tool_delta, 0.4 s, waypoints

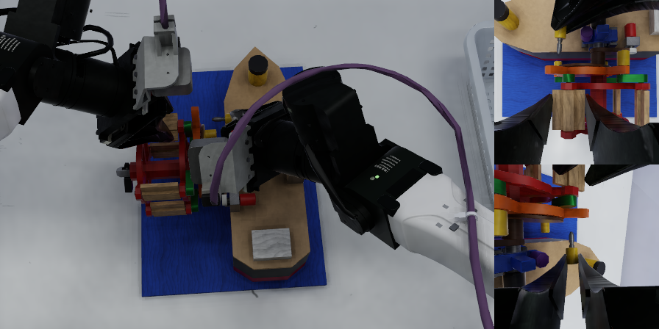R -6 706 338, -75 51 42, -9 -71 70, 12. L -90 688 331, 78 62 7, 6 4 -100, 34. Camera 860, 1 93 37, 100 -1 0

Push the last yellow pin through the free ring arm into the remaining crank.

R509510498496503499488 L494504502498498498501
